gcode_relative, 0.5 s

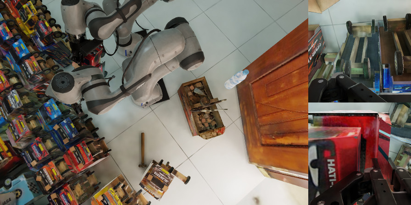R 263 8 328, 31 27 -91, 68 61 42, 14. L 321 244 373, 27 -8 -96, -17 98 -13, 83. Camera 13 528 1229, -7 -20 -98, -95 30 1

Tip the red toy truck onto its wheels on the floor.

T1 G91 G1 X3.6 Y-13.2 Z-0.2 A0.3 B0.1 C19.9 S0.0
T2 G91 G1 X-27.9 Y-7.0 Z-14.9 A-9.3 B14.1 C10.6 S74.5
